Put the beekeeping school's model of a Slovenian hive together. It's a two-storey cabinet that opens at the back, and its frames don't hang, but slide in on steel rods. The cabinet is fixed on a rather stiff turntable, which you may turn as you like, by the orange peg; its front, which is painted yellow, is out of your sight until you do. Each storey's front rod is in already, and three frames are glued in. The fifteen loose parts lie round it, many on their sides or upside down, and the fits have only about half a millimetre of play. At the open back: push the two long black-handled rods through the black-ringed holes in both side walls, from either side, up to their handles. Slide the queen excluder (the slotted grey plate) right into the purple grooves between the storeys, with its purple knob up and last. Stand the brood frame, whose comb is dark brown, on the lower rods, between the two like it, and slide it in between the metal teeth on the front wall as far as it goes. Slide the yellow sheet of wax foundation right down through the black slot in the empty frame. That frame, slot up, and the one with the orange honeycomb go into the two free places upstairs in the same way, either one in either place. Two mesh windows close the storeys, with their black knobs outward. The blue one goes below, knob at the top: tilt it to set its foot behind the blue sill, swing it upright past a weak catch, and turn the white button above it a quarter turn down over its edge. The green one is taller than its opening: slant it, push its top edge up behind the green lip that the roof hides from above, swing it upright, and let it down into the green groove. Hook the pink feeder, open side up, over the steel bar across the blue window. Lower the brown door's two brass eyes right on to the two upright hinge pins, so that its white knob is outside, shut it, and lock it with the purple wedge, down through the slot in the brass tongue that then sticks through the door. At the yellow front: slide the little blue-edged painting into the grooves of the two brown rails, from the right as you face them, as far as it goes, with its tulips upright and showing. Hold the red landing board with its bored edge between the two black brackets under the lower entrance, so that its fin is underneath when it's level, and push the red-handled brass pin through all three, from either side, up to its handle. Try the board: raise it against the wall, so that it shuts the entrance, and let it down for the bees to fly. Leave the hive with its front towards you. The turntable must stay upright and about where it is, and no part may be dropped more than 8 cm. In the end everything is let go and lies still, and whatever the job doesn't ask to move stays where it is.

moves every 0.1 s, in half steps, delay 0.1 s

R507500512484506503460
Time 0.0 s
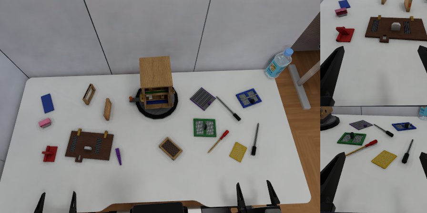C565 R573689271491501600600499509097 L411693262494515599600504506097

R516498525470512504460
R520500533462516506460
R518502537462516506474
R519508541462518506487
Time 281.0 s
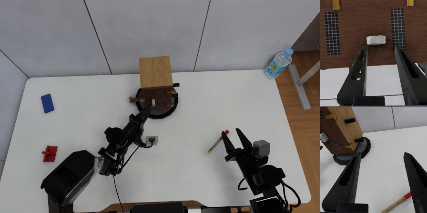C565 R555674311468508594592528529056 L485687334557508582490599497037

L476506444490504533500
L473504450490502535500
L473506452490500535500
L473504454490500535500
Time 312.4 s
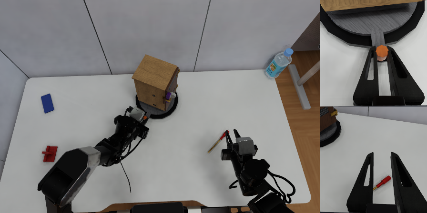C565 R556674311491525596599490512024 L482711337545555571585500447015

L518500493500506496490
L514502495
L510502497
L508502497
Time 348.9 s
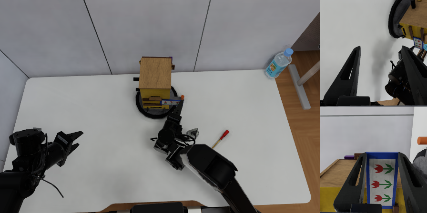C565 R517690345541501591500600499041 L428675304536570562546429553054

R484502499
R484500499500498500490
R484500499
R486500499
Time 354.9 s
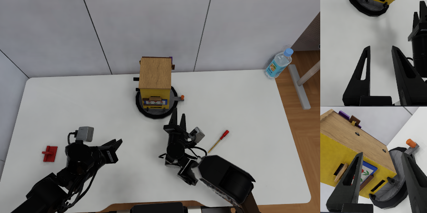C565 R516686334513503599565576489051 L465671301547555569585450482029

R545490491490490467500 L576506495519528517500
R543490493490490467500 L580512495517526517500
R528492496493492480500 L556514498511516513500
R526492496495494484500 L556518500509514511500
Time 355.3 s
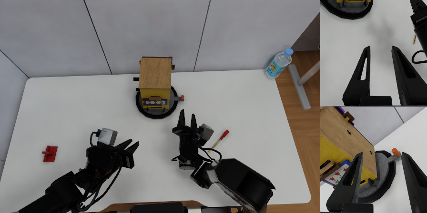C565 R524684333506508600581559491051 L479673300553551568585464461029

R528494494493492478500 L564522500511516513500
R532494494494494476500 L572526499511516513500
R532490494495494478500 L572536501509514511500
R530494494493492478500 L572540503507512509500
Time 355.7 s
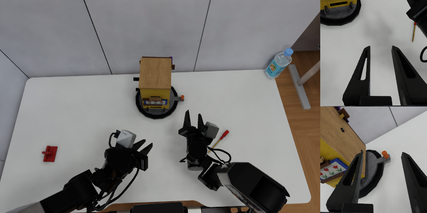C565 R528683332503511599589545493051 L490676300556549567583473451029

R532494494493492478500 L572546503507510510500
R522494495497496488500 L548534501503506508500
R522494495497496488500 L548536501502506506500
R524494496493492480500 L556536504506506506500
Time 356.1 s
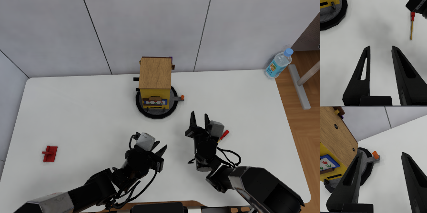C565 R532683331499514599594533496051 L500682301557549566581478446029

R532492494494494476500 L570544503506508506500
R522490495497498488500 L546538499502506506500
R522496495495496488500 L546538501502506506500
R524496496493492480500 L556536504506506506500
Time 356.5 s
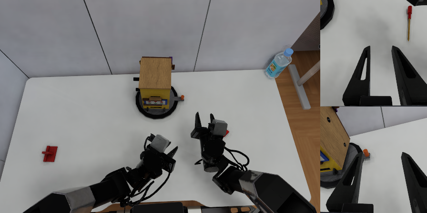C565 R537682330497519598598520499051 L509688301558549565580483442029

R534490494495494478500 L570544505508508507500
R522490495497496488500 L546540501502506506500
R522492495497496488500 L544540501502504506500
R526490496495492480500 L556538502506506506500
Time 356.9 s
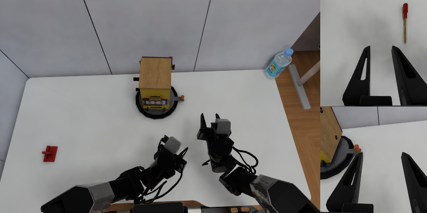C565 R541681329495523597600507503051 L519694302559548565578487439029

R534486496493494478500 L570544501506508506500
R524484498499498490500 L544540499502504506500
R522486497499496490500 L544540501504504506500
R528492496493492480500 L556538504506506506500
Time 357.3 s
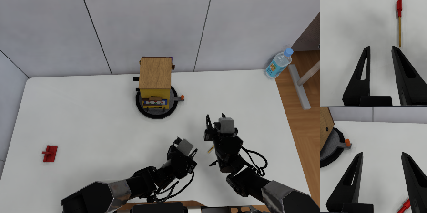C565 R547680328494528596599492509051 L530700303560547564575492435029

R536488494493494478500 L570544503506508504500
R524484498499498490500 L544540499502506506500
R524488496497496488500 L544544499504504506500
R530492494493492480500 L556540502506506506500
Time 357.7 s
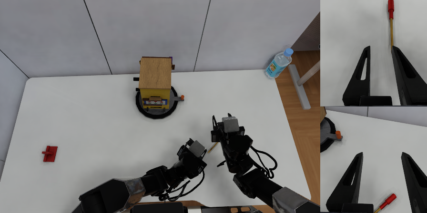C565 R551679327493532595597482513051 L538705304561547563573496432029

R540486495493494480500 L570544501506508506500
R526486498497498490500 L544542499502506506500
R534486494495494484500 L516530497
R549486489488488471500 L502512498
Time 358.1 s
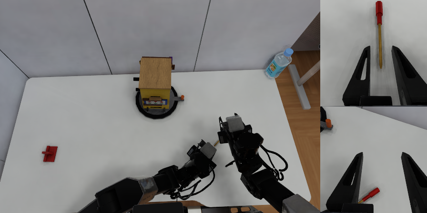C565 R558678325492540591592467522051 L547711304562547562571499429029

R569478488488490469500
R573472489490490469500
R577476487488490471500
R573478489490492475500
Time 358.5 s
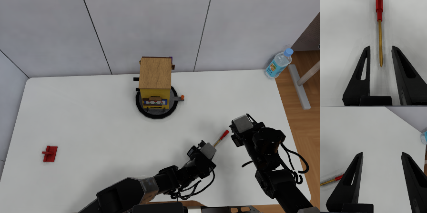C565 R569675323492549587580451535051 L547711304562547562571500429029

R559482494493496482500
R547486493495496488500
R538488494495496490500
R536490494497498492500
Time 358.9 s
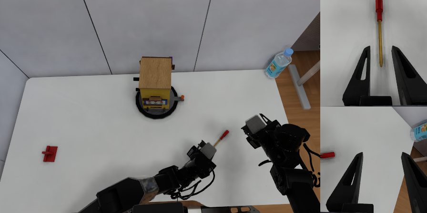C565 R580672321494554584572444541051 L547711304562547562571500429029

R528492496498496494500
R522496497496498494500
R520496499
R516494499498498496500
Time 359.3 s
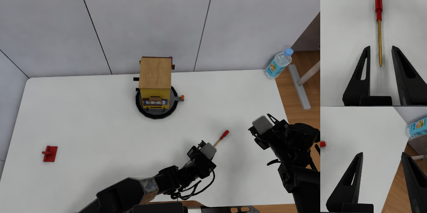C565 R584671320495555583569442543051 L547711304562547562571500429029

R516496497498496496500
R516496497498496496500
R514498499
R508498501
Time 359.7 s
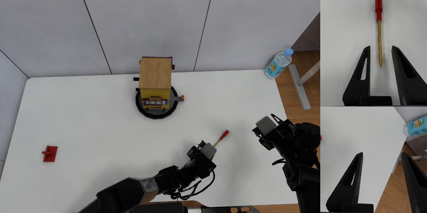C565 R586670320494556583566440545051 L547711304562547562571500429029

hold
hold
hold
hold
L511510517500498500492
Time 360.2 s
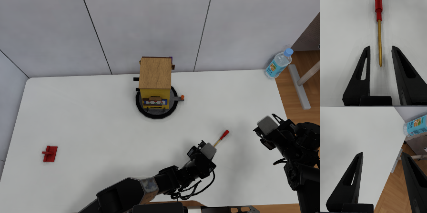C565 R586670320494556583566440545051 L547711304562547562571500429029

L522520535500498500492
L522530533
L510544525
L503544510
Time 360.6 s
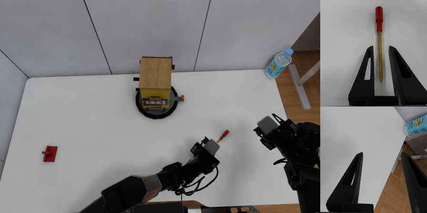C565 R586670320494556582566440545051 L551713308563546563571499430022

L498540504
L496526504
L496516504
L496510504500500502478
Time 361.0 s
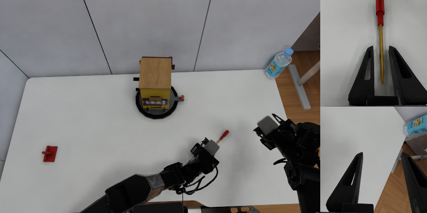C565 R586670320494556582566440545051 L551717308562546563571500430015

L498508504500500502478
L498508504498500502492
L498508506
L496510504
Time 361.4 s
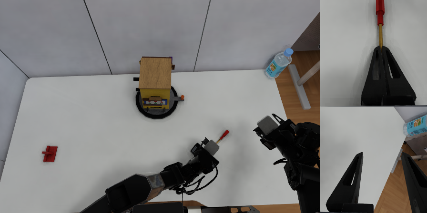C565 R586670320494556582566440545051 L551717308563546562571500429004

L496508504
L500492502500498500496
L500474500502498498496
L500464494
